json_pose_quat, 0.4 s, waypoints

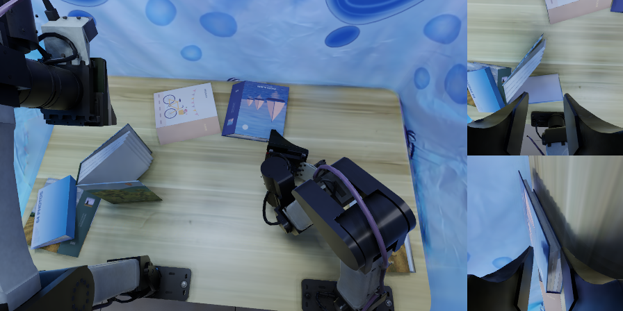R 381 -57 28, 94 -13 -31, -30 5 -95, 32. L 275 272 303, 47 0 -88, 0 -100 0, 42. Camera 53 0 723, 36 7 -93, 8 -100 -4
{"right": {"position": [0.381, -0.057, 0.028], "rotation": [0.387, -0.529, 0.611, -0.444], "gripper": 0.032}, "left": {"position": [0.275, 0.272, 0.303], "rotation": [0.000, -0.970, -0.002, -0.242], "gripper": 0.042}}

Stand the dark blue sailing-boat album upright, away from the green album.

{"right": {"position": [0.390, -0.054, 0.029], "rotation": [0.392, -0.537, 0.604, -0.441]}}
